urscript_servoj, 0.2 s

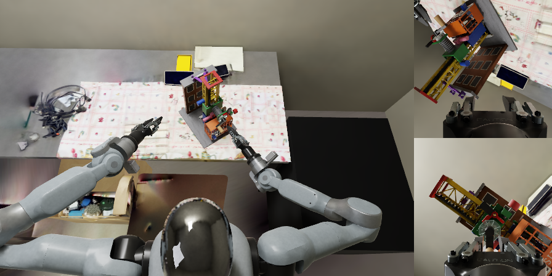R joints -16 24 -54 108 122 31 -19, 541 -130 172, 85 53 2, 32 -47 -82, 28. L joints -99 -21 135 -130 39 5 17, 520 177 304, 80 -40 -45, 14 85 -51, 50. Camera -1 -19 1221, 43 -1 -90, -2 -100 0
servoj([-0.2820, 0.4180, -0.9478, 1.8851, 2.1229, 0.5406, -0.3371]) # right
rq_move(184) # right
servoj([-1.7196, -0.3659, 2.3503, -2.2625, 0.6792, 0.0791, 0.2906]) # left
rq_move(129) # left

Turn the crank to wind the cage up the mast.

servoj([-0.2794, 0.4239, -0.9368, 1.8837, 2.1401, 0.5266, -0.3320]) # right
rq_move(181) # right
